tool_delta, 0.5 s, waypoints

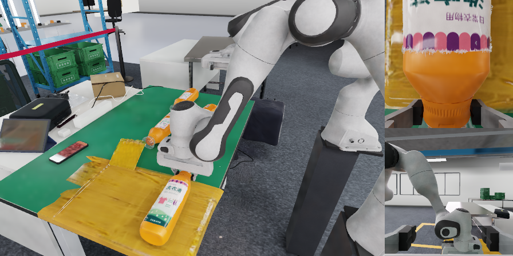R 118 261 882, -30 0 -95, -95 0 30, 78. L -26 588 651, 0 100 1, -94 0 33, 49. Camera 639, 0 51 86, 100 0 0

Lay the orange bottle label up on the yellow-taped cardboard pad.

R500500500500500500500 L505506507500501501460
